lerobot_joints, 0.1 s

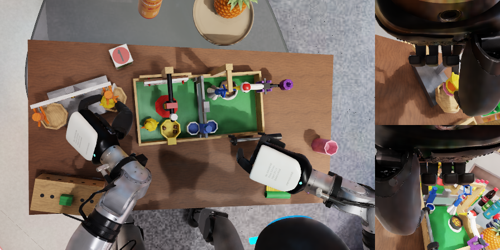R joints -23 -75 -25 -20 -59 -60 1, 216 -100 286, 33 17 -93, -19 -95 -24, 38, tips -30 -70 206, -29 -125 216, -11 -72 124, 12 -75 124, 33 -86 130. L joints -49 42 -15 -10 -58 50 70, 335 234 236, 64 -20 -74, 29 96 0, 32, tips 4 78 200, 4 127 207, 10 76 122, 32 81 120, 54 87 122. Camera 314 189 1016, -4 -18 -98, 3 -98 18
{"right_j1.pos": -23.3, "right_j2.pos": -75.2, "right_j3.pos": -25.2, "right_j4.pos": -19.7, "right_j5.pos": -58.8, "right_j6.pos": -60.0, "right_j7.pos": 1.2, "right_grip.pos": 37, "right_thumb_x.pos": -30.0, "right_thumb_y.pos": -70.0, "right_thumb_z.pos": 206.1, "right_index_x.pos": -28.9, "right_index_y.pos": -125.3, "right_index_z.pos": 216.3, "right_middle_x.pos": -11.0, "right_middle_y.pos": -71.5, "right_middle_z.pos": 124.2, "right_ring_x.pos": 12.1, "right_ring_y.pos": -75.4, "right_ring_z.pos": 124.0, "right_little_x.pos": 32.5, "right_little_y.pos": -85.6, "right_little_z.pos": 130.3, "left_j1.pos": -49.0, "left_j2.pos": 42.2, "left_j3.pos": -15.3, "left_j4.pos": -10.4, "left_j5.pos": -58.1, "left_j6.pos": 50.0, "left_j7.pos": 70.0, "left_grip.pos": 31, "left_thumb_x.pos": 3.5, "left_thumb_y.pos": 78.4, "left_thumb_z.pos": 199.6, "left_index_x.pos": 4.3, "left_index_y.pos": 127.4, "left_index_z.pos": 207.4, "left_middle_x.pos": 9.9, "left_middle_y.pos": 76.1, "left_middle_z.pos": 121.9, "left_ring_x.pos": 32.2, "left_ring_y.pos": 80.5, "left_ring_z.pos": 120.1, "left_little_x.pos": 53.6, "left_little_y.pos": 86.6, "left_little_z.pos": 121.7}

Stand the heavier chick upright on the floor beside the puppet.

{"right_j1.pos": -23.3, "right_j2.pos": -75.2, "right_j3.pos": -25.2, "right_j4.pos": -19.7, "right_j5.pos": -58.8, "right_j6.pos": -60.0, "right_j7.pos": 1.2, "right_grip.pos": 44, "right_thumb_x.pos": -29.9, "right_thumb_y.pos": -70.3, "right_thumb_z.pos": 206.0, "right_index_x.pos": -28.8, "right_index_y.pos": -125.1, "right_index_z.pos": 216.2, "right_middle_x.pos": -11.0, "right_middle_y.pos": -71.6, "right_middle_z.pos": 124.1, "right_ring_x.pos": 12.1, "right_ring_y.pos": -75.5, "right_ring_z.pos": 123.8, "right_little_x.pos": 32.5, "right_little_y.pos": -85.6, "right_little_z.pos": 130.3, "left_j1.pos": -41.8, "left_j2.pos": 43.7, "left_j3.pos": -13.5, "left_j4.pos": -17.6, "left_j5.pos": -59.2, "left_j6.pos": 48.8, "left_j7.pos": 71.7, "left_grip.pos": 0, "left_thumb_x.pos": 3.5, "left_thumb_y.pos": 77.6, "left_thumb_z.pos": 199.8, "left_index_x.pos": 4.3, "left_index_y.pos": 127.0, "left_index_z.pos": 207.3, "left_middle_x.pos": 9.9, "left_middle_y.pos": 76.1, "left_middle_z.pos": 121.8, "left_ring_x.pos": 32.2, "left_ring_y.pos": 80.5, "left_ring_z.pos": 120.1, "left_little_x.pos": 53.6, "left_little_y.pos": 86.6, "left_little_z.pos": 121.6}
